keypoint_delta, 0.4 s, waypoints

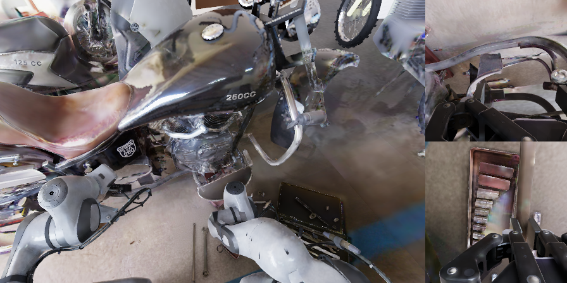R 94 1032 333, 5 100 -8, -83 8 56, 16. L -389 743 382, -3 88 48, -100 0 -6, 89. Camera 1146, -1 76 64, 100 1 0

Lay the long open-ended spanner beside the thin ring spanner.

R337496442483503534504498499
